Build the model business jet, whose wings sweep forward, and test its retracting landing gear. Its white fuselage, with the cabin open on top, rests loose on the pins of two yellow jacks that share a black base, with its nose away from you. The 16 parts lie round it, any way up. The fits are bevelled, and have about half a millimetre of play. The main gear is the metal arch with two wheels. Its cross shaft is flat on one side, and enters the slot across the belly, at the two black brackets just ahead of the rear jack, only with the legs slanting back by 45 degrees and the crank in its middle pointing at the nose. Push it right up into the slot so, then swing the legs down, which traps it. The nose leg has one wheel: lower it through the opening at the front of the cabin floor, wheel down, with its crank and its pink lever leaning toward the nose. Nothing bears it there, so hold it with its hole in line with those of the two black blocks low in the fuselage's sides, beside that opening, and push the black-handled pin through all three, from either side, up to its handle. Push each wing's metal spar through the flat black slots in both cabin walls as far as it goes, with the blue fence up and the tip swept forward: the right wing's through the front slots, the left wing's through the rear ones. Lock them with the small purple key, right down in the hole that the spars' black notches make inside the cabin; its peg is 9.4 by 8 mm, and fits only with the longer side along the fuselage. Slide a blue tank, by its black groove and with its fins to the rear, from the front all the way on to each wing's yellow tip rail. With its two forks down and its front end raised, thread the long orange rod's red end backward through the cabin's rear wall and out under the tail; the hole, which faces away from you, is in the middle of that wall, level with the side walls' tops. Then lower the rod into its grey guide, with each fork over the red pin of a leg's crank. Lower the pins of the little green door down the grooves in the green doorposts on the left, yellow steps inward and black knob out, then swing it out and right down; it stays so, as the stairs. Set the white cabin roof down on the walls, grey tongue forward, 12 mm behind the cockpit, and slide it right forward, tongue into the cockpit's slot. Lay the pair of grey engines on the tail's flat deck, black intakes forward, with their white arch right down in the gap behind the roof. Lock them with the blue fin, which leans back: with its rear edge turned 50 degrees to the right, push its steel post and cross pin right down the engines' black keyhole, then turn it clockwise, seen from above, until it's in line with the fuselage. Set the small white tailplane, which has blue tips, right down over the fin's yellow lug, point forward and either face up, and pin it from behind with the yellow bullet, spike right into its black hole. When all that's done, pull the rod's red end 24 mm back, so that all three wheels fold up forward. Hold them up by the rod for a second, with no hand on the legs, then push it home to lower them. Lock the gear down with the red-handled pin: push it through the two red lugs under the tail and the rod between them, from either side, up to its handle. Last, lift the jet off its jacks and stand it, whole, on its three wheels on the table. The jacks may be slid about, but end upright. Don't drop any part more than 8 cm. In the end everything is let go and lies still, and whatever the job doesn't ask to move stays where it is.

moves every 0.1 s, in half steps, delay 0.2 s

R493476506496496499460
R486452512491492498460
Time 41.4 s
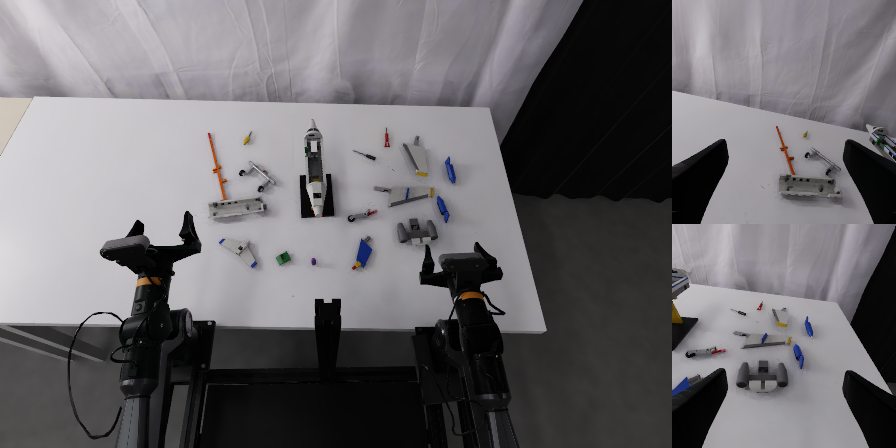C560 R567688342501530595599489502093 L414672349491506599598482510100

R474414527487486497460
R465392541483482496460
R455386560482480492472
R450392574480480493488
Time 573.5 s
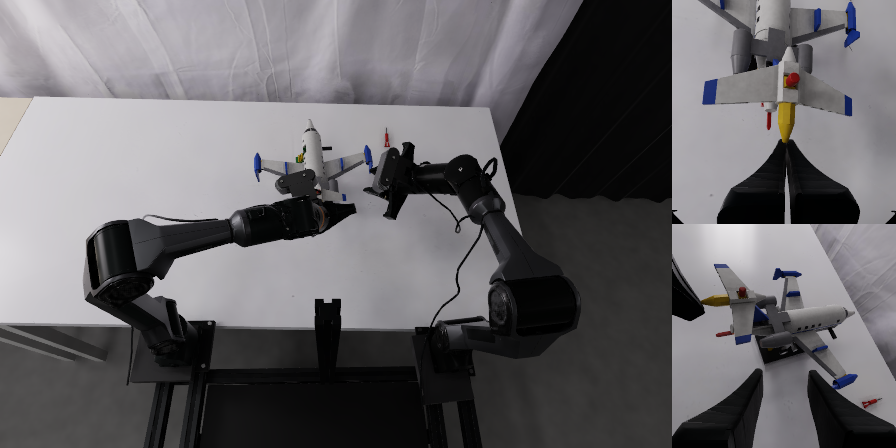C560 R523671373435563542528468591038 L495682355518585549595473513000

L499494480
L498494476
L496496476
L496494482
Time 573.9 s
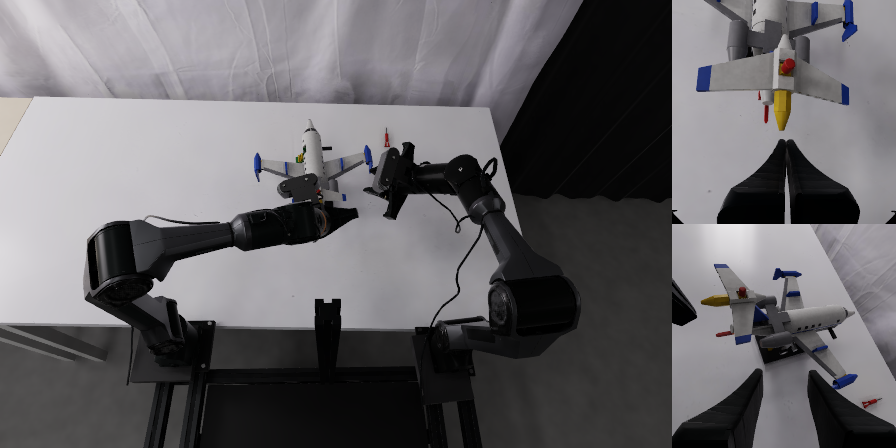C560 R523671373435563542528468591038 L497682353518585549595472513000

L493492487
L494490491
L494490491
L494490493
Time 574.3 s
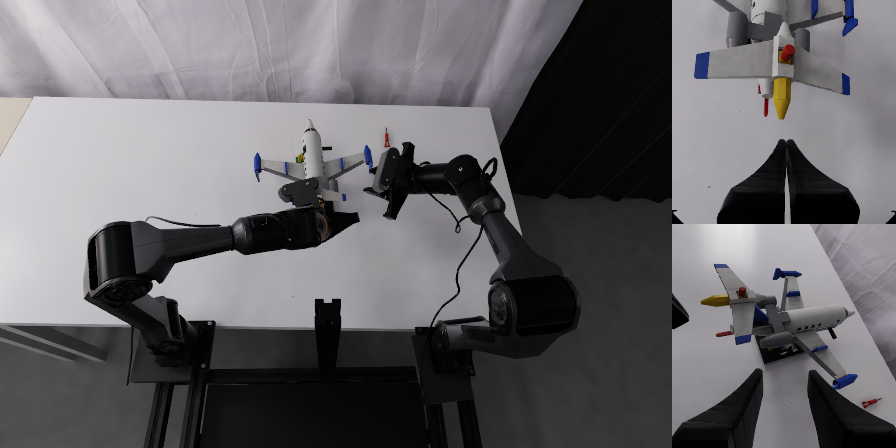C560 R523671373435563542528468591038 L497683352518585549595472513000

L494490493
L495492495
L497494497
L500496498
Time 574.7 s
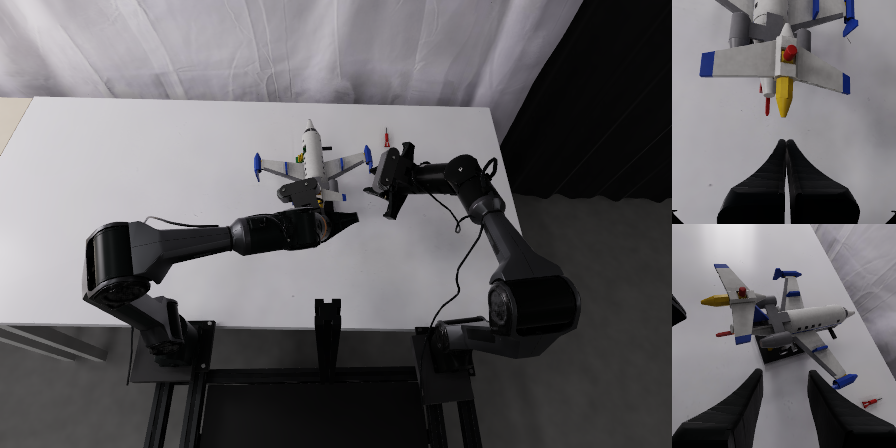C560 R523671373435563542528468591038 L496682351518585549595472514000

hold
hold
hold
L497518488493508498514
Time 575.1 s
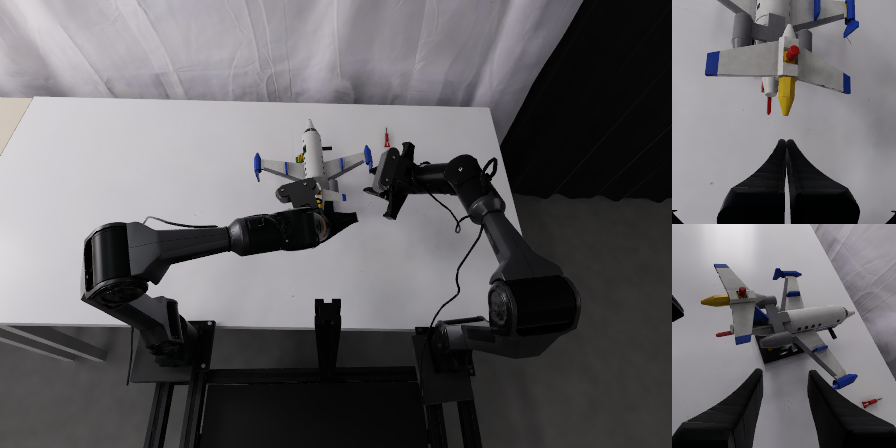C560 R523671373435563542528468591038 L496682351518585549595472514002

L493536479486516493507
L485556464478522487506
L486566458474526479500
L493546471482520484500
L489544472486516477508
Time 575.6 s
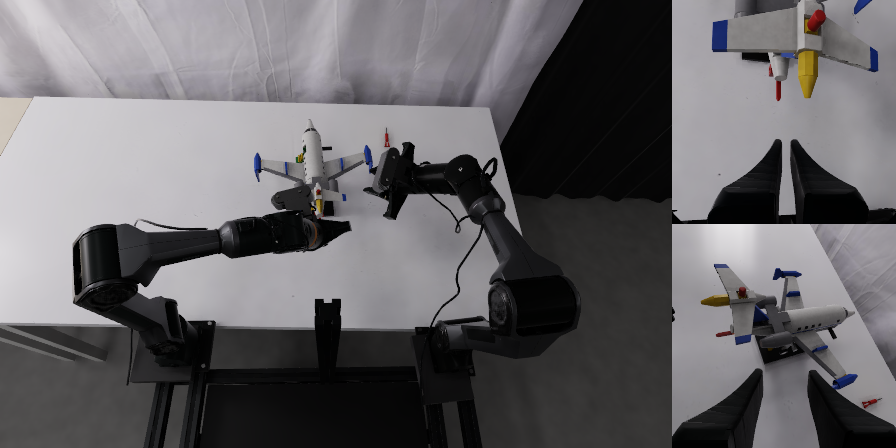C560 R523671373435563542528468591038 L492689346525589538595470508008

L483546471486514468508
L467548483495506460507
L461542499504498456500
L469526524514488455500
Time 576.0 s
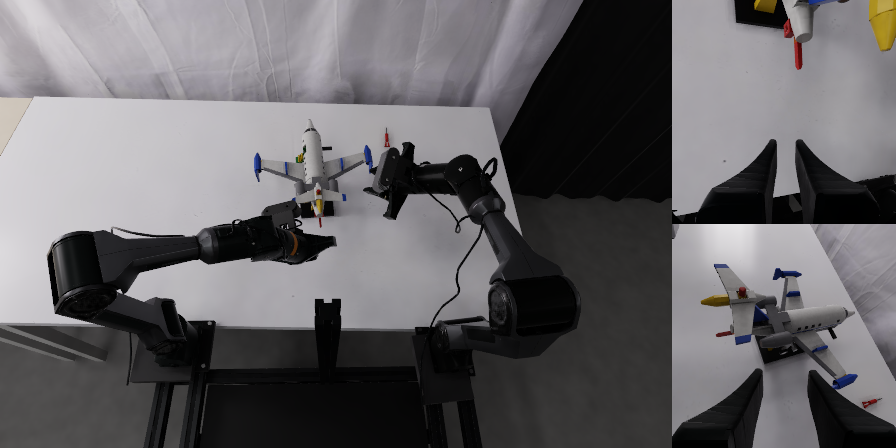C560 R523671373435563542528468591038 L487698340539588528591458505017

L479512542521482458500
L500496560523478459500
L512488569526478461500
L515486554520484473500
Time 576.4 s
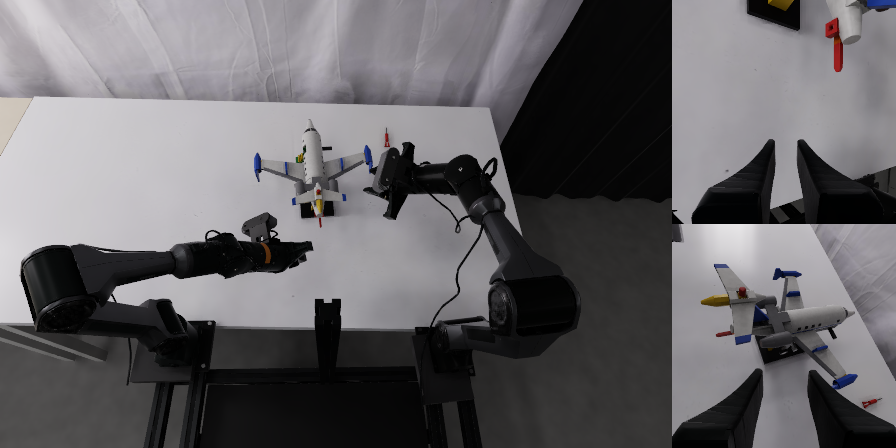C560 R523671373435563542528468591038 L482703344554576537579440508018

L516490548515486476500
L515490544513488478500
L516492541511488479500
L514492534510490483500
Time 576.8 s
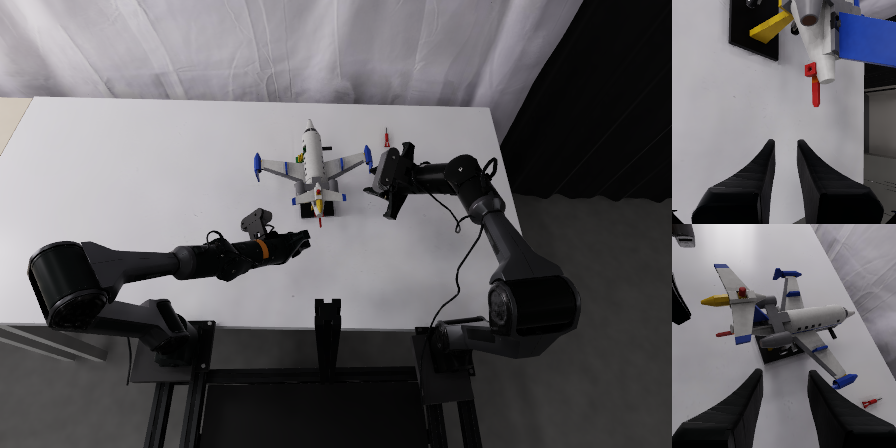C560 R523671373435563542528468591038 L485701352562562549567426508018

L511492528509492486500
L510494526507492486500
L508494525506494484500
L508494523506494484500
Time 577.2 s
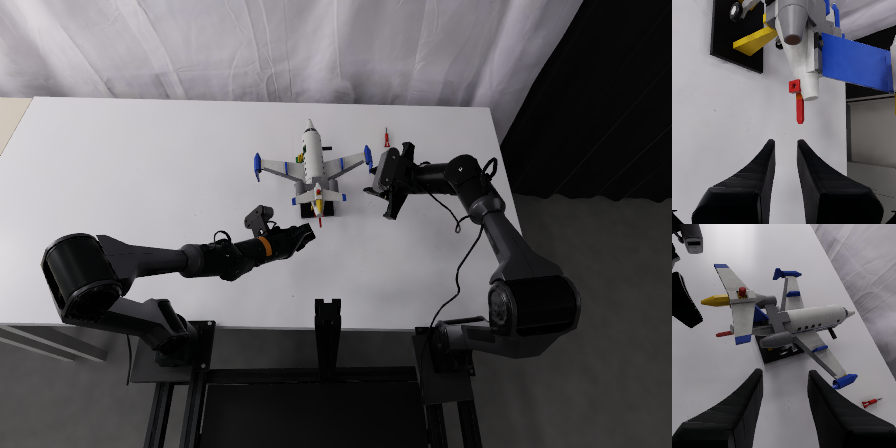C560 R523671373435563542528468591038 L488699354565555553562422506018

L507494521506494484500
L509496520507494486500
L504498518504496491500
L499500513503496495500
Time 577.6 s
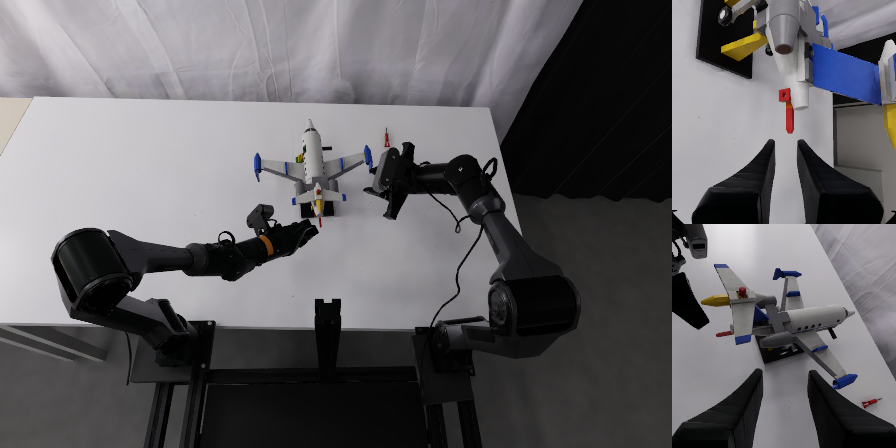C560 R523671373435563542528468591038 L490698357568548556554416506018

L496502509
L498502509
L498504509
L498504507
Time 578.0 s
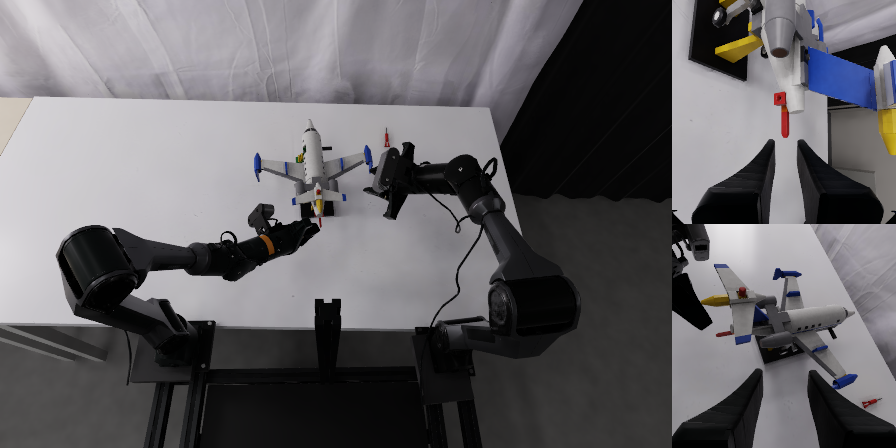C560 R523671373435563542528468591038 L490698357568547556553416506018

L498502507
L497502505
L497500505
hold
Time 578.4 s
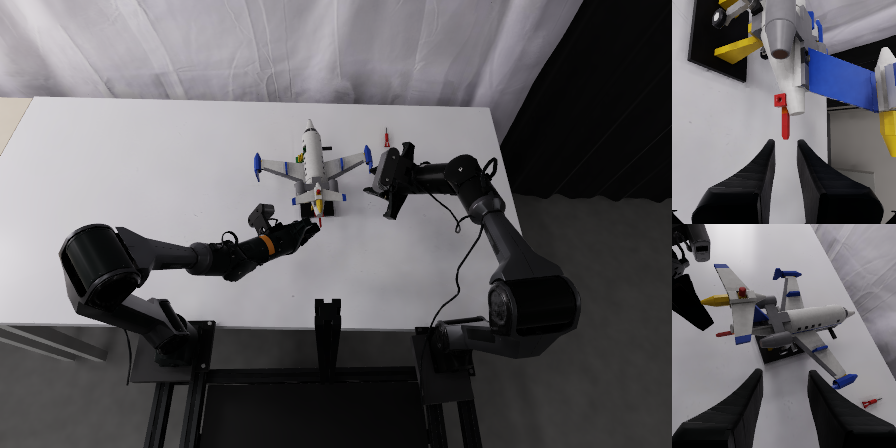C560 R523671373435563542528468591038 L490698358568546557553415505018

hold
hold
hold
L508506506
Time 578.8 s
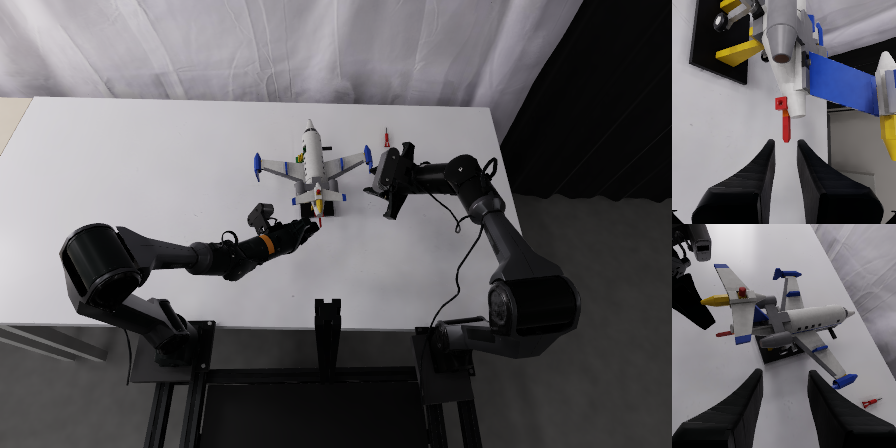C560 R523671373435563542528468591038 L490698358568546557553415505018

L515508511
L518508516
L518496514
L518494514503500495500
L518494514502500493500
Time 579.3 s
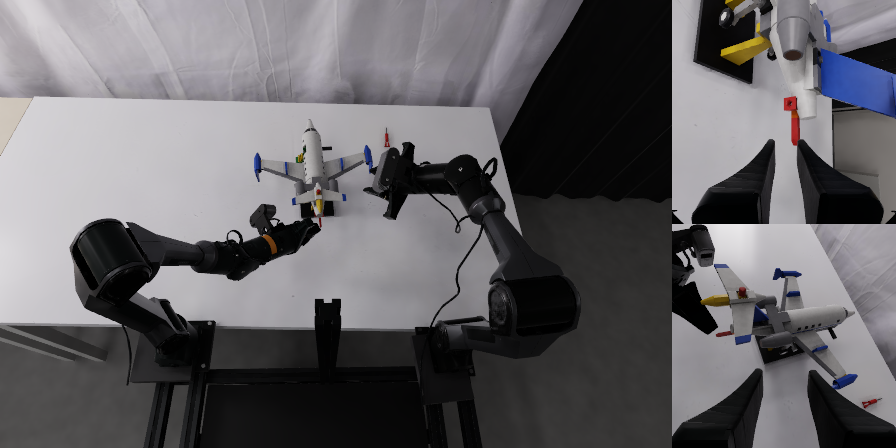C560 R523671373435563542528468591038 L491701360567548557555416507018

L520496516502500493500
L520494516
L520494516
L517492512
